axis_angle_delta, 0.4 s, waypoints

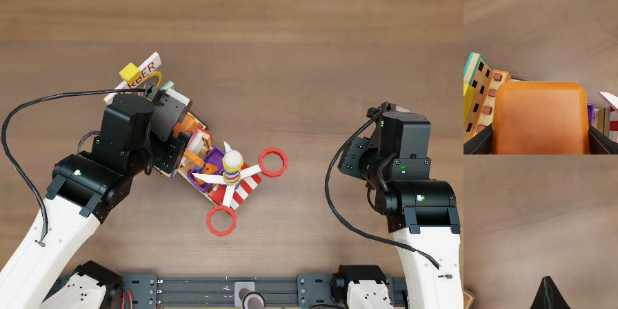R 258 -245 200, 57 0 -82, -25 -95 -18, 0. L 290 95 218, 58 -36 -73, -52 -85 0, 54. Camera 32 -2 896, 29 -1 -96, 0 -100 1

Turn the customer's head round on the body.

right position: 0.0 0.0 0.0
left position: 0.0 0.1 0.3; rotation: -0.02 -0.01 -1.00 16.3; gripper: 5.2
